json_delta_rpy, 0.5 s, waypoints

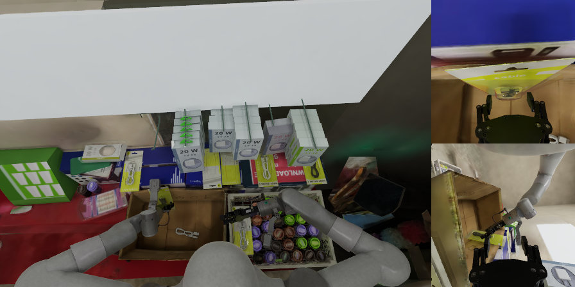R 260 -19 277, -18 96 -19, 6 20 98, 60. L 376 272 110, 49 2 -87, 5 -100 0, 67. Camera 71 11 1237, 49 -1 -87, -5 -100 -2

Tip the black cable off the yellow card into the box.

{"right": {"position": {"x": -0.1, "y": -0.2, "z": 0.2}}, "left": {"position": {"x": 4.1, "y": 0.6, "z": 0.8}, "rotation": {"roll": 0.0, "pitch": -0.1, "yaw": -0.1}, "grip": 0.77}}
